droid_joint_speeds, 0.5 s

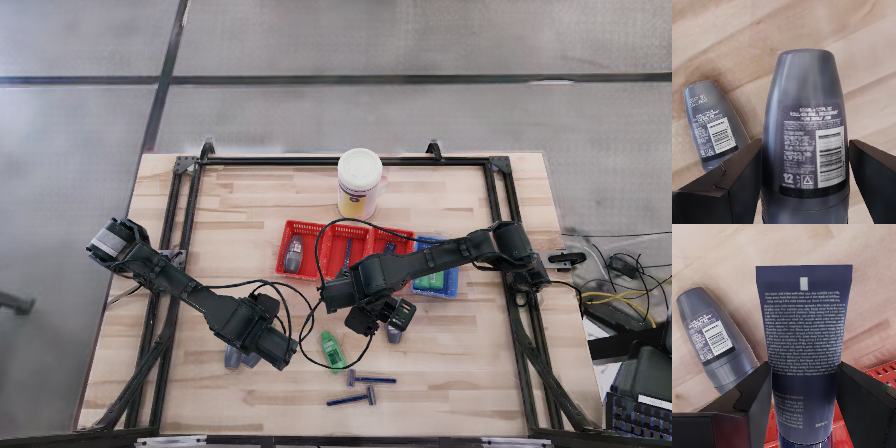R joints 12 122 104 -73 0 -47, -82 -66 100, 1 -1 -100, 51 86 0, 31. L joints -30 102 75 -63 0 -94, -164 189 91, 0 0 -100, -43 -90 0, 44. Camera -302 3 1050, 41 1 -91, 0 -100 -1

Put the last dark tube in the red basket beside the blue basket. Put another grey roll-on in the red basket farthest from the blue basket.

[-0.12, -0.08, -0.11, 0.03, 0.01, -0.25, 0.76, 0.00, 0.00, 0.00, 0.00, 0.00, 0.00, 0.64]
